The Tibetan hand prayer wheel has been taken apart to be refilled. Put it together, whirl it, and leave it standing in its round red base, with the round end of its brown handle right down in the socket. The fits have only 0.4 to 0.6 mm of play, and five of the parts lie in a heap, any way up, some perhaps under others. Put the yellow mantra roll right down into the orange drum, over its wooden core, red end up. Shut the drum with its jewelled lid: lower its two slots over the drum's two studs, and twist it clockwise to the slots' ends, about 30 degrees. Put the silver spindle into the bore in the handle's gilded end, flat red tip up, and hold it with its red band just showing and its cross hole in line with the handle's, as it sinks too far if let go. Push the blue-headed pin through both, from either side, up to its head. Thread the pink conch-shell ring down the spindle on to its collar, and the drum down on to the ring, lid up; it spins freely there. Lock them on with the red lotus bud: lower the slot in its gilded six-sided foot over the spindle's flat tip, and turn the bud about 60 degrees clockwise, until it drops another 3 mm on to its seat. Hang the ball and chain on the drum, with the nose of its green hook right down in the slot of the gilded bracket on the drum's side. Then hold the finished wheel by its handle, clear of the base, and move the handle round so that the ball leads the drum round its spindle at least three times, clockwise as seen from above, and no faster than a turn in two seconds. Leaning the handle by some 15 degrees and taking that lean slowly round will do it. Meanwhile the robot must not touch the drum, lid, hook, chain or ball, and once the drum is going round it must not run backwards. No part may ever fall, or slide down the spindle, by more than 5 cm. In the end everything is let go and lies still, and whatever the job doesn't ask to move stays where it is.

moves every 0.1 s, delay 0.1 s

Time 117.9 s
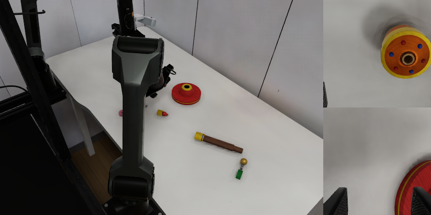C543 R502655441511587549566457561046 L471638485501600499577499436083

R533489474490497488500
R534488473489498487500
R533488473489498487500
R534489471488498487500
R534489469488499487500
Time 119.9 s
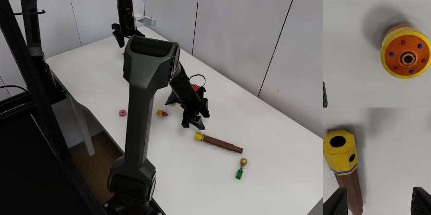C543 R541658400550586490542485589046 L471638485501600499577499436083

R507502481490500497500
R506501483491500498500
R505501484491500498500
R505501484491500498500
R505501484491500498500
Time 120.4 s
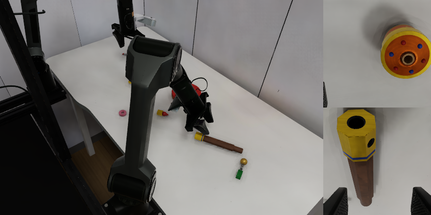C543 R543659396553583483541492591046 L471638485501600499577499436083

R505501485492500498500
R504501487494500498500
R502501489495500499500
R501500491496500499500
R500500493496501500500
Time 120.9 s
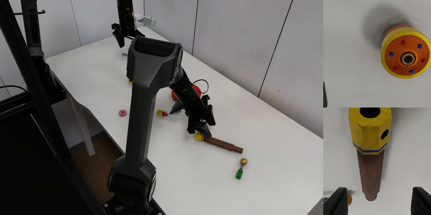C543 R545659393554582480540496591046 L471638485501600499577499436083

R500500493497501500500
R500500493497501500500
R500500495
R499500496
R499500497
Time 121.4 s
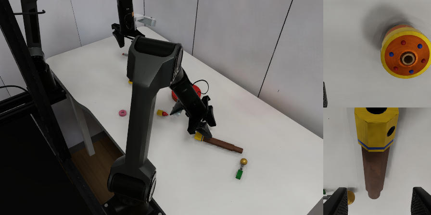C543 R545659392555581478541498591046 L471638485501600499577499436083

R499501498
hold
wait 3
R502507499500500500496
R505513499
R507518499
